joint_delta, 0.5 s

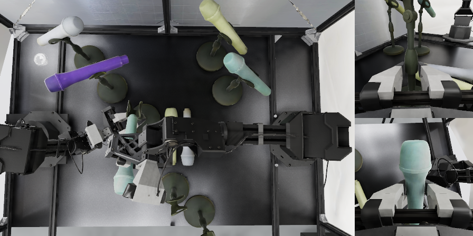R joints -3 24 -33 24 67 -85, -63 108 310, -36 54 -76, 26 84 48, 33. L joints -8 22 66 -35 -89 2, 74 100 121, 46 -89 1, -89 -46 0, 24. Camera 4 -14 927, 8 -1 -100, 0 -100 1

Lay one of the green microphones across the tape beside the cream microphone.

R563513452441560584467 L466295581470626578476
